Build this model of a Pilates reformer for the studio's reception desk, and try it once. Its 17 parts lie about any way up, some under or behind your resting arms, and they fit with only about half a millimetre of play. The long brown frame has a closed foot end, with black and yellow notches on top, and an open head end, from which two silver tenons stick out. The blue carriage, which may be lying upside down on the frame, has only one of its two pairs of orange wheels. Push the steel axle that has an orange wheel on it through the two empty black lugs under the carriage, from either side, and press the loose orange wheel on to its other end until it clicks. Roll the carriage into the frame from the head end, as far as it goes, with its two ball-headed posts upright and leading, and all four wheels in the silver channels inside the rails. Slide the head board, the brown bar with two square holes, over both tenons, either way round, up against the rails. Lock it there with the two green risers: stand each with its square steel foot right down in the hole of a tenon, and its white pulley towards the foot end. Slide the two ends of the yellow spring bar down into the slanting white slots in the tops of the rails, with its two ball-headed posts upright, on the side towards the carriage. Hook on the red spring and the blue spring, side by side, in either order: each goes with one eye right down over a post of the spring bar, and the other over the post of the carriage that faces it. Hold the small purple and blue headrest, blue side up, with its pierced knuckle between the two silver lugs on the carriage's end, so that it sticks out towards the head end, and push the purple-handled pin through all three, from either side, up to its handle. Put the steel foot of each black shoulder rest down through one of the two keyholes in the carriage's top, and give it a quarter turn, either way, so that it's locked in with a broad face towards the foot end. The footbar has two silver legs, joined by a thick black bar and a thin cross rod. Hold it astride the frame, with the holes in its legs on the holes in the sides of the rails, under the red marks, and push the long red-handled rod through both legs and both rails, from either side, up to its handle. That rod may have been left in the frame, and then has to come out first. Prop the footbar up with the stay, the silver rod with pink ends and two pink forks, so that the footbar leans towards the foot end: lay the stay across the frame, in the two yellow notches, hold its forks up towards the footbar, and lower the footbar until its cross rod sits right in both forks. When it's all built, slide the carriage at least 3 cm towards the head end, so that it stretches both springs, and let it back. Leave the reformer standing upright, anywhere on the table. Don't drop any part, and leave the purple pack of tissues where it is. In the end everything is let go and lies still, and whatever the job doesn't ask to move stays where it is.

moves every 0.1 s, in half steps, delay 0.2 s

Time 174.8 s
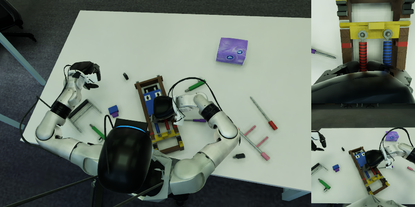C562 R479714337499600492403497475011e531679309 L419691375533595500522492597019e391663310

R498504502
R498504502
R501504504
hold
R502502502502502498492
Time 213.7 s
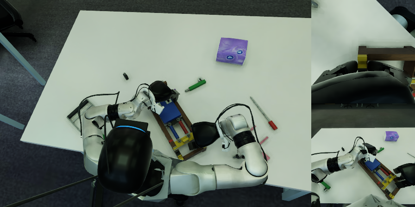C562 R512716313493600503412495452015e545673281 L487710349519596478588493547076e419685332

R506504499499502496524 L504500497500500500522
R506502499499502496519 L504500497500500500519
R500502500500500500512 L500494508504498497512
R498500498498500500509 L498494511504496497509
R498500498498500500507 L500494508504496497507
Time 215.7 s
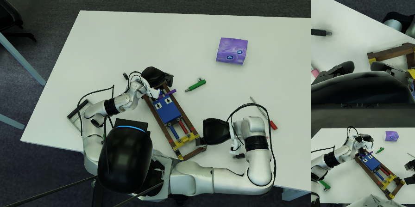C562 R523706309491599491401491490027e545663273 L484696367546588488566475571047e419683332

R563500498485582515505 L418494603490424461500
R564504496484584513505 L407504597489422463500
R566510495484584513505 L392520584488422468500
R570514495486586511505 L384532573484420472500
R573520496485586509505 L378552552479422478500
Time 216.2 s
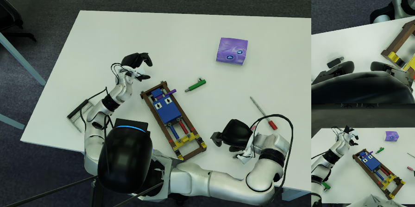C562 R535707306474595484414485550028e542658267 L466694392568571518507470595039e420687331

R577522495483586507505 L375564538475422478500
R578530495483586507505 L387568518475432485500
R580536491483586507505 L409564503477444488500
R574540492485578505505 L438550496482462493500
R566542491486568503505 L458536496487474496500
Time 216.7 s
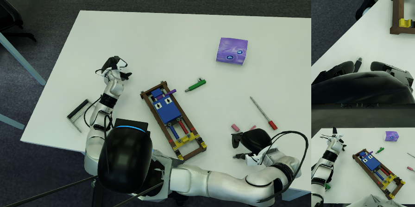C562 R548714303457590490459491591028e542657266 L437707403560567543452488587039e421690330

R552534494488550500505 L483518497494488499500
R541526492491536498505 L498508498
R531512494495522495505 L506500499
R523506493497512494505 L508500498
R518502497497508494505 L510500498
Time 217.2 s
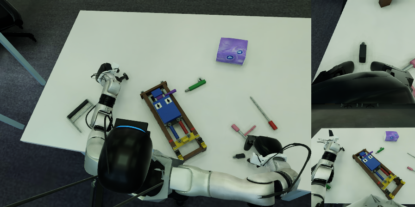C562 R555720303451587498491497600028e543660266 L430712402556568547440494580039e422691330

R517500495497506494505 L508500500
R515500495499506494505 L508498500
R515500495499506494505 L506498501
R514500497499504496505 L504496501
R510500498499502496505 L502496502
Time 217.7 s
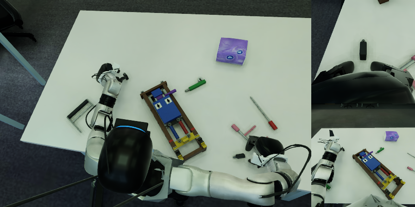C562 R556721302452587499493498600028e543660266 L431712402556569546441494581039e422691330

R506498499500502498505
R500500500500500500505
R500500500500500500505
R500500500500500500505
R500500500500500500505
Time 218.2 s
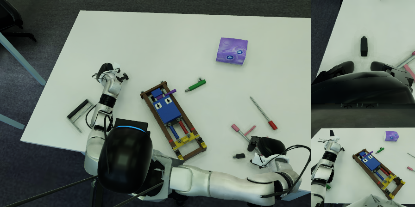C562 R558721302453588499494498600028e543659266 L432712402556569546442493581039e422691330

R492502500500500500505 L502506502
R485504499500500500505 L505512503
R475508497500500500505 L507522505
R473510495498498500505 L507526507498500500500
R473510495498498500505 L507526507
R481508496498498500505 L505520503
R483508495498498498505 L504518501
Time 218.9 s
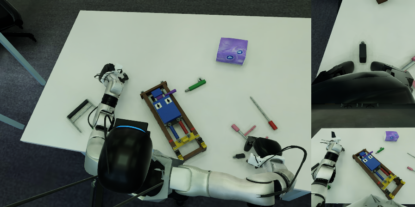C562 R553721302452588500495497600028e542658265 L434715403556569545443493582039e424692330

R483508495498498498505 L503516504500500500500
R482508493496498499505 L505520503
R484506493496498501505 L502516502
R487506494498496500505 L502512502
R487506494498496500505 L502512502
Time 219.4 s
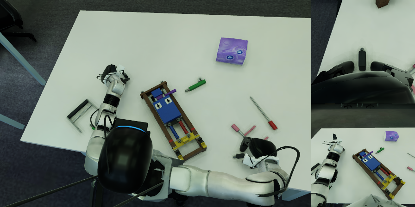C562 R550722302453588500496497600028e541656265 L435719404557569545443493582039e425692330

R491506496498496498505 L502510502
R493504495498498498505 L502506500
R497502494498498498470 L500502500500500500462
R497502494498498500470 L502502500500500500462
R497502496498498500482 L502504498500500500476
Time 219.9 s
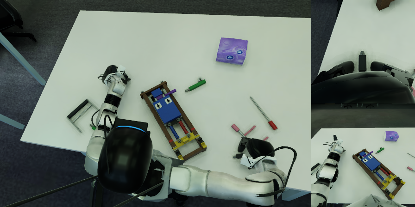C562 R549723302453588500495497600022e541656265 L435720404556569545443493582028e426692330

R497502496498498500492 L500504498500500500481
R497502496498498500493 L500502500500500500481
R497502496498498500493 L500502500500500498481
R497502496
hold
